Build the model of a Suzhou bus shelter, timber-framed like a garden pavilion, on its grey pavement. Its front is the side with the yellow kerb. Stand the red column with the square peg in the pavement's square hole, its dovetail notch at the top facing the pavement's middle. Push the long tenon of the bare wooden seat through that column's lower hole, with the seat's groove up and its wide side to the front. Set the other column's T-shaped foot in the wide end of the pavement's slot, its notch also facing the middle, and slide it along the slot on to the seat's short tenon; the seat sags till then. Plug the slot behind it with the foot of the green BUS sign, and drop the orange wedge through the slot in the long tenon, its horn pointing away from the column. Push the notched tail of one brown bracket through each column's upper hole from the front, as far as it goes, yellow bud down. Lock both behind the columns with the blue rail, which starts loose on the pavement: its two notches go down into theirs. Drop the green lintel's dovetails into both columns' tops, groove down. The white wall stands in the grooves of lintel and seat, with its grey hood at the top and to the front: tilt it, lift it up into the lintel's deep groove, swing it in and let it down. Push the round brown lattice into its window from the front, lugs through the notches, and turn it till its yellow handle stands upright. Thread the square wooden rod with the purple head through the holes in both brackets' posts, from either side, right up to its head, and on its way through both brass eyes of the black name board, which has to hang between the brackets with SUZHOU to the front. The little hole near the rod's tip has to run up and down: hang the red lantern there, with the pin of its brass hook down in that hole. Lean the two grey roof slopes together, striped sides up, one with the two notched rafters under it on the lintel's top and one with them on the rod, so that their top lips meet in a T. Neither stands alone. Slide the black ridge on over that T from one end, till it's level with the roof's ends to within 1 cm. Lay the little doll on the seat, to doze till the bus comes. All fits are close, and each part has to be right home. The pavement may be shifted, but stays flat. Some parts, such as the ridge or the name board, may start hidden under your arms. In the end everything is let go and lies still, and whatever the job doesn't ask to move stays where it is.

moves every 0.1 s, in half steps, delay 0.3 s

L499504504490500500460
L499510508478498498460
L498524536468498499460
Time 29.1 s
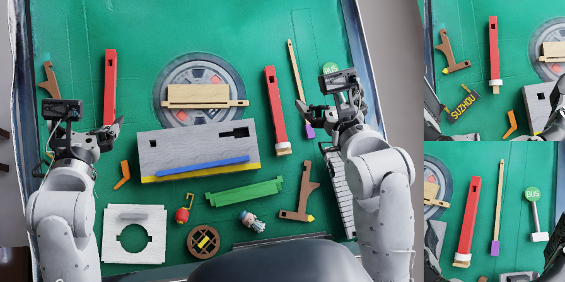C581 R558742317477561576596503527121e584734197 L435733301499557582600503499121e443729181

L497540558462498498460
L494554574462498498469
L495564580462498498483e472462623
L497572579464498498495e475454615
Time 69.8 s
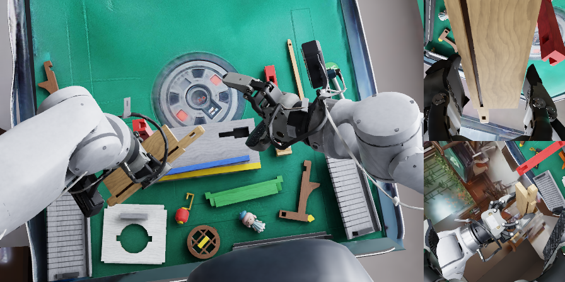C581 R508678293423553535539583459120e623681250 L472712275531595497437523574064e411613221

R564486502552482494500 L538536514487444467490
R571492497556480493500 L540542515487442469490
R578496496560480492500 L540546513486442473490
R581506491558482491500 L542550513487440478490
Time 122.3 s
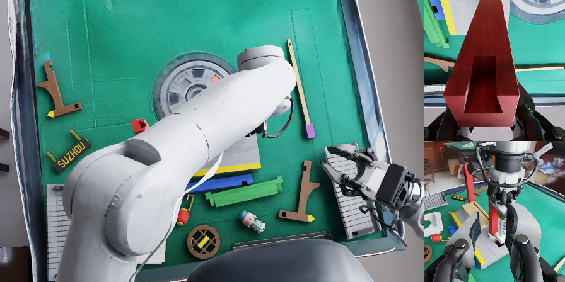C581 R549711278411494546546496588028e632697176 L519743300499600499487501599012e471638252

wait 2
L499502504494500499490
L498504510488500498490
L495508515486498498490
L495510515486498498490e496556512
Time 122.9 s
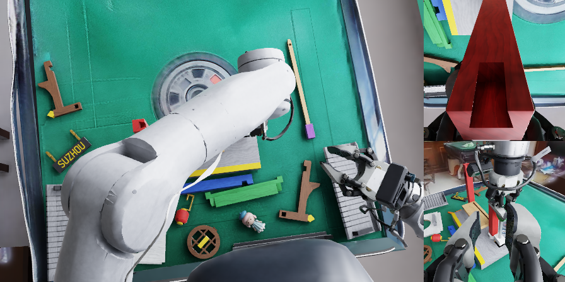C581 R549711278411494546546496588028e632697176 L519743300499600497487503599012e470641253

L499512508492498499490e492542509
L502514502
L502508500
hold
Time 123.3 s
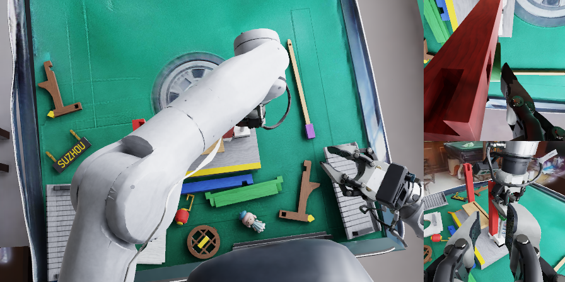C581 R549711278411494546546496588028e632697176 L518744303500599489486511598012e470648254

L500500502
hold
L500502502
Le493512503
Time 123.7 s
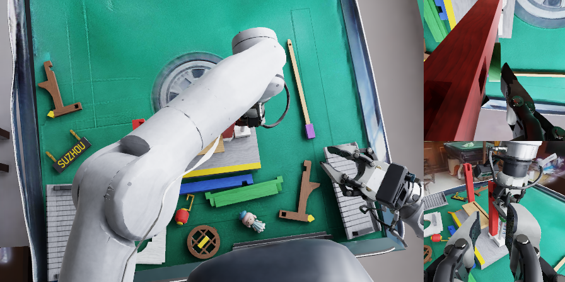C581 R549711278411494546546496588028e632697176 L518745303501599488486512598012e470650255

L500504498e489506504
L503502496502500498490
L501502494504500499490
L501498494504500501490
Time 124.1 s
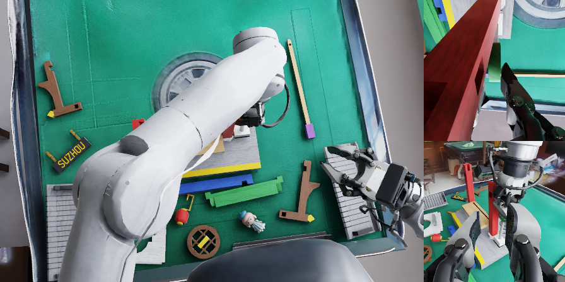C581 R549711278411494546546496588028e632697176 L518745303500599489486511598012e469650255

L501498494504500501490
L501500496506502501490
L501500496
L501500494504500501490
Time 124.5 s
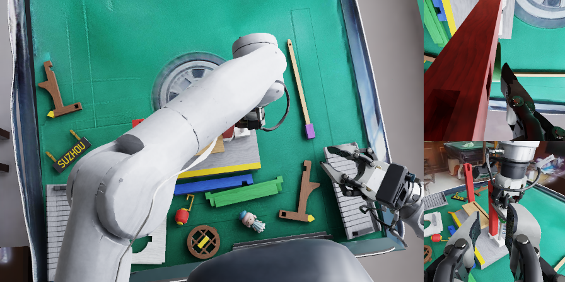C581 R549711278411494546546496588028e632697176 L518746302500600492486508599012e468649255

L501500494506500501490
L501500494506500501490
L501502494506500501490
L501502492
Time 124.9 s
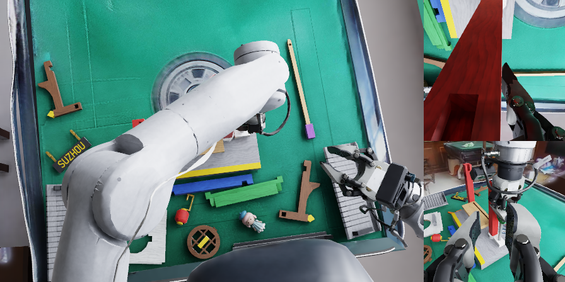C581 R549711278411494546546496588028e632697176 L518746301500600495486505599012e467647255

L501500494
hold
hold
hold
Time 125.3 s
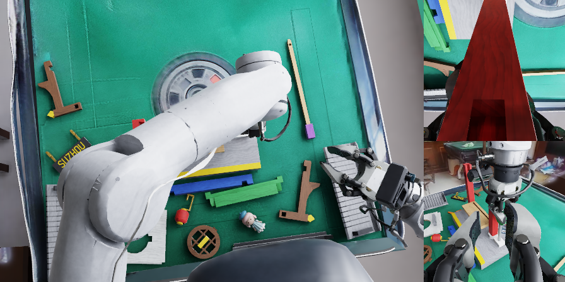C581 R549711278411494546546496588028e632697176 L518747300499600498486502599012e467645255

L500504498
L500508498500500498490
L500508498
L500506500
L500508500
L500510500
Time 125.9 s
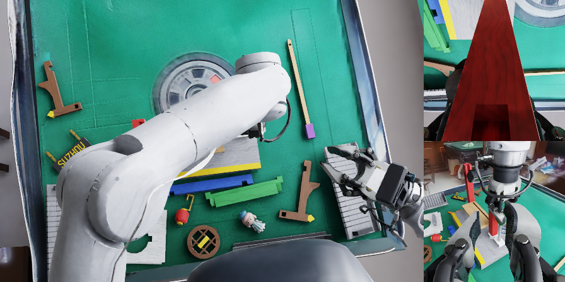C581 R549711278411494546546496588028e632697176 L518747300500600498486501599012e466645255

L500508500
L502508500
L502506498
L500504498
